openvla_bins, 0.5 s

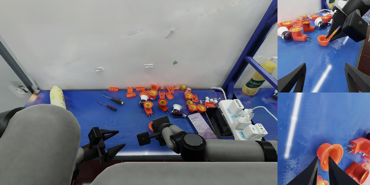R 77 165 615, -24 19 95, -29 -95 12, 15. L -76 182 536, 85 -24 47, 50 63 -59, 59. Base. Camera 586, 0 -69 -72

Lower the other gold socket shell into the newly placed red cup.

132 125 108 126 124 124 73 128 128 128 128 128 128 169 128 128 128
